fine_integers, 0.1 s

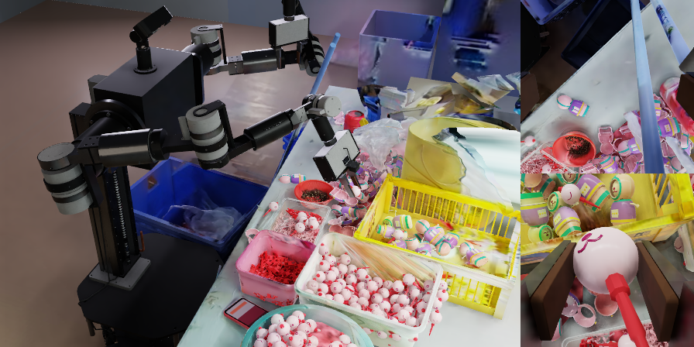R 684 -38 239, 48 1 -88, -26 -95 -16, 30. L 306 495 360, 2 1 -100, 66 75 2, 74. Camera 921 -1469 1271, -29 77 -56, 94 35 0
68426,-3786,23942,-29253,4508,-7444,3013,30605,49455,35961,11099,29254,314,7400

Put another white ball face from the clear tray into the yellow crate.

68744,-3720,23744,-29258,4368,-7441,1915,30606,49455,35961,11099,29254,314,7400
